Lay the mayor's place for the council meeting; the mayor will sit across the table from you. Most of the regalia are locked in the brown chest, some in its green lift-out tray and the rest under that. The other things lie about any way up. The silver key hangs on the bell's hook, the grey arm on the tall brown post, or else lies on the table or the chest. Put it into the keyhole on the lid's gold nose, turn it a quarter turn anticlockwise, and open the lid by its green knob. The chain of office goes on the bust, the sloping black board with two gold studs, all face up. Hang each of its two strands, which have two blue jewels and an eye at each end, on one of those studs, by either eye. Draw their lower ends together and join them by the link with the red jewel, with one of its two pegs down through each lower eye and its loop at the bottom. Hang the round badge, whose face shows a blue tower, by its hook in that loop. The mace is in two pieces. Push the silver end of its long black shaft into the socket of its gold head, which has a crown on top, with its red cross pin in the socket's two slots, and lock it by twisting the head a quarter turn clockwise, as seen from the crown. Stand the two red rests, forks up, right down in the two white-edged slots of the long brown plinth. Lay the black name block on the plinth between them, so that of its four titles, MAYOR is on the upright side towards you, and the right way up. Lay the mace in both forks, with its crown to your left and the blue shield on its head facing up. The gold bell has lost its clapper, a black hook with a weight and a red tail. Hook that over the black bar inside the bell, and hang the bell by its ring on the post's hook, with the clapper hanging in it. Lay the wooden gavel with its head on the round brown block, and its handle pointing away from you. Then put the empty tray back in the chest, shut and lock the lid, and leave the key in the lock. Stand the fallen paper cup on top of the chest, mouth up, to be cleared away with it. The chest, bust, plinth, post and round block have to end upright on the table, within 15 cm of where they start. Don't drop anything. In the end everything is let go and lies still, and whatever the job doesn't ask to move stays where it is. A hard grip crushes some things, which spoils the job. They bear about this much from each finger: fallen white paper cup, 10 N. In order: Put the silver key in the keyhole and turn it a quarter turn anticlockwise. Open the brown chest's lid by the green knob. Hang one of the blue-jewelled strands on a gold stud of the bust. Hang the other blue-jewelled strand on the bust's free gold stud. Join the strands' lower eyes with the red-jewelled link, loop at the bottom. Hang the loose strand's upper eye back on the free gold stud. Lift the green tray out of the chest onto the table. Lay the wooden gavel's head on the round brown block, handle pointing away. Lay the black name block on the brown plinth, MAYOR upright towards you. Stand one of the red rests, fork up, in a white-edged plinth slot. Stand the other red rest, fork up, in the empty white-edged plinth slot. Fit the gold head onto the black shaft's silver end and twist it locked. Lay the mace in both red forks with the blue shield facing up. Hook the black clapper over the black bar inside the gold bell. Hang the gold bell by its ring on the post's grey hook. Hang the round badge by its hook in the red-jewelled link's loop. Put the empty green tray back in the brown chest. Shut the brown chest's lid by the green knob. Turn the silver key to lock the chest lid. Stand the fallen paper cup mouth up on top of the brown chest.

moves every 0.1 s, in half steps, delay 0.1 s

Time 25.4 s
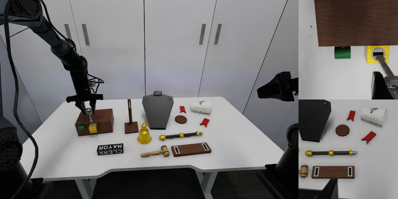C529 R577536326486563577599501517100 L432591382499600505599500517031

L504518502
L504516500
L500510500
hold
hold
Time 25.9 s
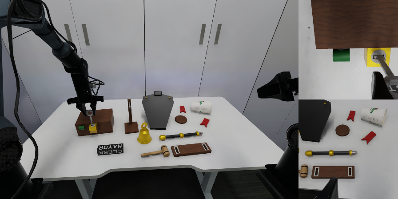C529 R577536326486563577599501517100 L432593382499600506599500517031

hold
L500506500
L500514500
L500522500
L500530498
L500528500
L500528500
L500526500
L500526500
L500528500
L500526500
L500526500
L500528500
L500520498
L500514498
L500496498
L498478498
L492458498
L488440497500496500490
